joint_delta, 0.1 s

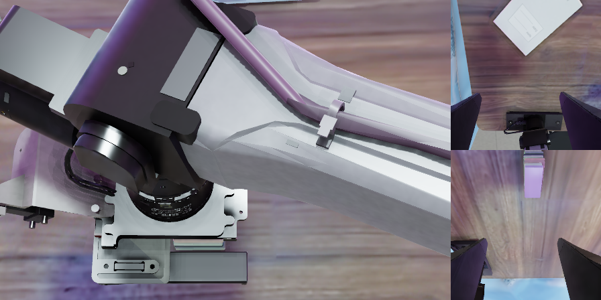R joints 64 106 93 -77 0 -26, 153 -33 135, 1 0 -100, 100 0 1, 79. L joints 12 86 110 -88 5 9, 274 359 306, 45 1 -89, 3 -100 0, 87. Camera 0 -28 708, 34 -1 -94, 1 -100 1

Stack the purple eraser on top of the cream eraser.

R500502498504501495501
